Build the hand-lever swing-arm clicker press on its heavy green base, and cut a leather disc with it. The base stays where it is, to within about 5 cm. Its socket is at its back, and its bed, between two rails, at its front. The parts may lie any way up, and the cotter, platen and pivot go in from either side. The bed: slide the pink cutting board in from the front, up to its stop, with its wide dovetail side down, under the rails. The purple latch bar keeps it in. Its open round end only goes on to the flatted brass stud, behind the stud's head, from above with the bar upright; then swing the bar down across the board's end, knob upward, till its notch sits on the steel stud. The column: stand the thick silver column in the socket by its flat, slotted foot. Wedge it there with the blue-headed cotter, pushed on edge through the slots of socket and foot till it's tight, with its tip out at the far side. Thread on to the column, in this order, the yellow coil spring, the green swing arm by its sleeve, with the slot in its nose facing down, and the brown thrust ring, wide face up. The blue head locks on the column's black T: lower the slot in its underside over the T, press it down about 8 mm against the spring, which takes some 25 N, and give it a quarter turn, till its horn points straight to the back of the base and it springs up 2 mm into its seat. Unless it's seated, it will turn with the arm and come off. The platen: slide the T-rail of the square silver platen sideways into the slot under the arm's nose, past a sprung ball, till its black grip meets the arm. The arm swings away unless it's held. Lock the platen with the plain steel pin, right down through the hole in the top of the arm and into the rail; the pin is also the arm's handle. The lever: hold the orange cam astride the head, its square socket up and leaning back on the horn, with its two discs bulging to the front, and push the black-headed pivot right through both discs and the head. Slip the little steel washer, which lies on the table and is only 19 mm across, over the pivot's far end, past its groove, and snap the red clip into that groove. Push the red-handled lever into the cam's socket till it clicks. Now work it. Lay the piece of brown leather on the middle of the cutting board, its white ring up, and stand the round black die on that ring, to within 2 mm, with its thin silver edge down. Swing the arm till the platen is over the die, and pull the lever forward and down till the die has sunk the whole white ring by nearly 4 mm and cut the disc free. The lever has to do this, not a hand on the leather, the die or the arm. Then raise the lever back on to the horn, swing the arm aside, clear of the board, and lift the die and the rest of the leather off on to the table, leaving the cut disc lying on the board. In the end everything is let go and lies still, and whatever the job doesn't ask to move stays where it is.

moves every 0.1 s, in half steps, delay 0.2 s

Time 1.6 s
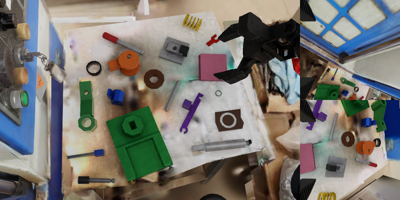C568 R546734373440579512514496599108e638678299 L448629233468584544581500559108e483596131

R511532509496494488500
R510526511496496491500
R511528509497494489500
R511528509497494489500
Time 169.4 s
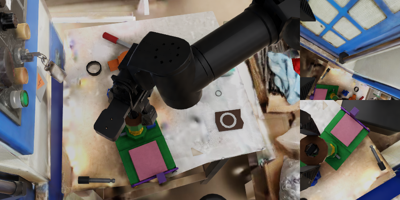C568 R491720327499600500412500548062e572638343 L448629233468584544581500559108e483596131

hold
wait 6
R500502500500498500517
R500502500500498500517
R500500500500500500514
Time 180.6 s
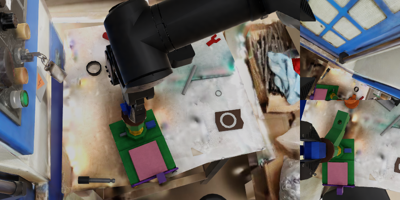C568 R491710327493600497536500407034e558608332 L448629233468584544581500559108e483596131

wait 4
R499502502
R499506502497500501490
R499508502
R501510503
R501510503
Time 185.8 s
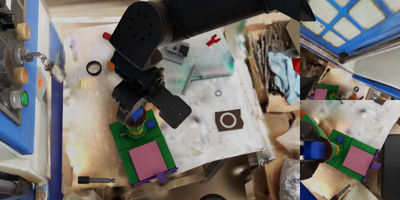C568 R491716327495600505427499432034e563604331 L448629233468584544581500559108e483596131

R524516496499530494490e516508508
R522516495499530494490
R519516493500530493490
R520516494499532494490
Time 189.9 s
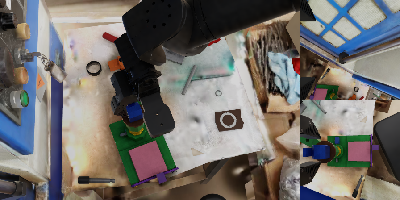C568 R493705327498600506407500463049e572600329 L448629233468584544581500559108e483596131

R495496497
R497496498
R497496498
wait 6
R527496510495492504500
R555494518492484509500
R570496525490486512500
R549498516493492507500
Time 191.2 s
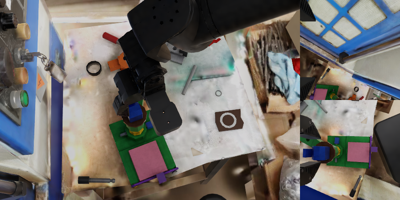C568 R497703328493600504410496457049e578602331 L448629233468584544581500559108e483596131

R535512531497492508500e554542515
R534528547500486512500e556556521
R534534555498486515500
R524524536497492508500
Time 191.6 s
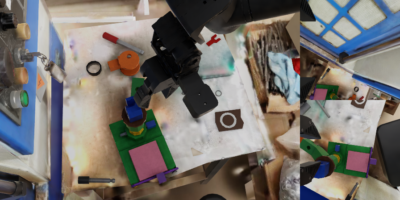C568 R506705335485599501416488448049e592609334 L448629233468584544581500559108e483596131

R519530538500494504494
R515538552504490509494
R518544558503492511495
R517542556504490509500
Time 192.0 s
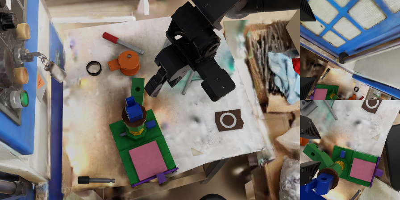C568 R509711344478598501422483440045e598617336 L448629233468584544581500559108e483596131

R516540557505490510500
R515540559505490510500e516542508
R512528538503494507500e511532505
R513528536504494505500
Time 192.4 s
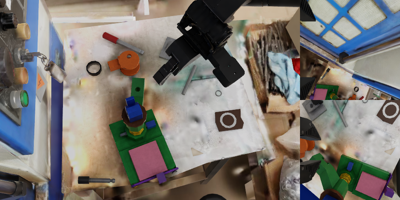C568 R513719356471596503429480433043e601623337 L448629233468584544581500559108e483596131

R520532548507490504500
R528538557508490503500
R519524538503494502500
R520524536502488497500
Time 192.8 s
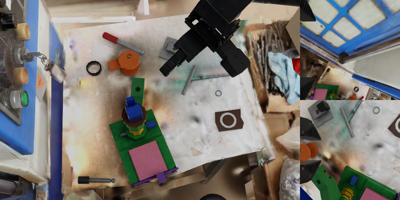C568 R516726366467594505434481427043e601627338 L448629233468584544581500559108e483596131

R526530549505480492500
R531534560509480489500
R519520533504490493500e481508507
R520522532504486490500
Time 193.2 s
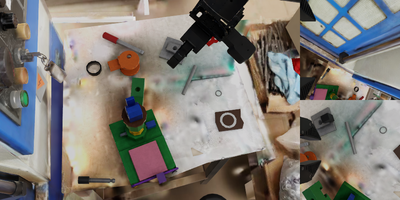C568 R521731375470595506443487419043e597628340 L448629233468584544581500559108e483596131

R523526543505480489500
R525528544506482487500
R517518525503490492500
R519518519501492491500
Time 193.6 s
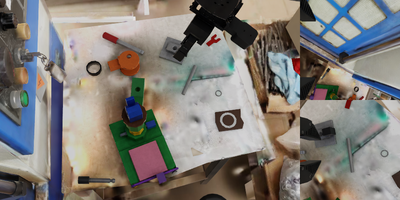C568 R525735383475597506453493412043e591628341 L448629233468584544581500559108e483596131

R521520523501490491500
R521520523503492492500
R522518518503494492500
R518514513501494494500
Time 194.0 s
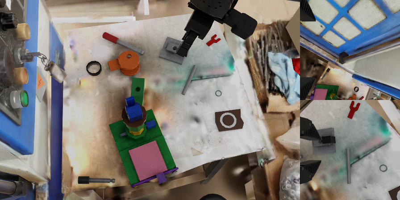C568 R527737387479598506459496409043e586628342 L448629233468584544581500559108e483596131

R514512511500496496500
R514512511500496496500
R514512511501496494500
R514512511501496494500
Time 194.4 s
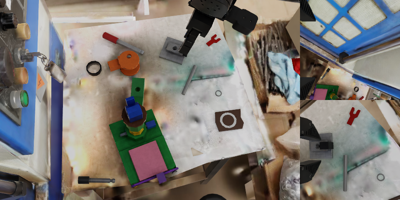C568 R528739390481598506462498407043e584629342 L448629233468584544581500559108e483596131

R514510508
R511508505
R509506501
R509504501
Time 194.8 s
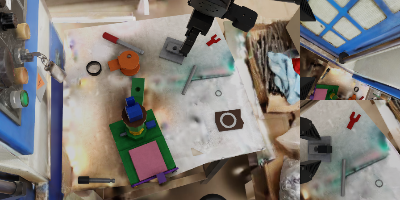C568 R529740391483598506464500407043e582629342 L448629233468584544581500559108e483596131

R509504501
R509504501
R509504501
R507504500
R504502500
hold
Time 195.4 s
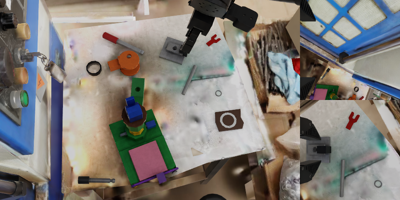C568 R530741391483598506464500407043e582629342 L448629233468584544581500559108e483596131

hold
R499518502500500500490
R496532502500500500490
R497536501499500497493
R494528501
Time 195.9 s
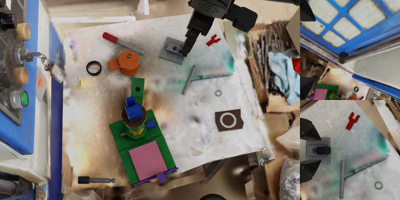C568 R530744392483598506464500407036e581630342 L448629233468584544581500559108e483596131

R491522499
R491516499
R490512501
R489510503
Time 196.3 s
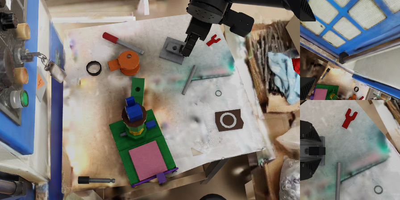C568 R530749392485599506464500407034e578633343 L448629233468584544581500559108e483596131

R490510501
R489508498
R489506498
R489504498
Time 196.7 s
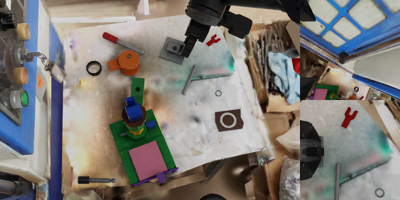C568 R530751392485599506464501407034e577635343 L448629233468584544581500559108e483596131

R491500499
R491498499
R490496501
R490496501
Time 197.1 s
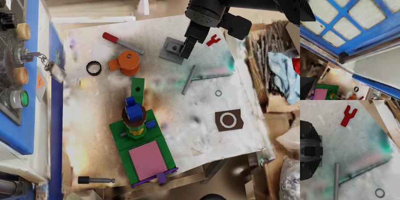C568 R530752392485599506464501407034e577635343 L448629233468584544581500559108e483596131

R491496499
R491498499499500502466
R491498499499500502466
R491498499499500502477
R492498497501500503481
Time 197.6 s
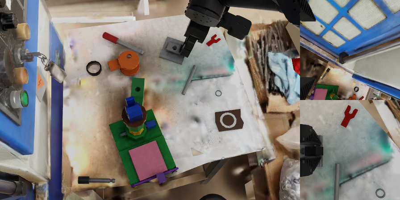C568 R529752392485599506464500407020e577635343 L448629233468584544581500559108e483596131

R492498497501500503481
R492498497499498502481
R491498499
R493498500
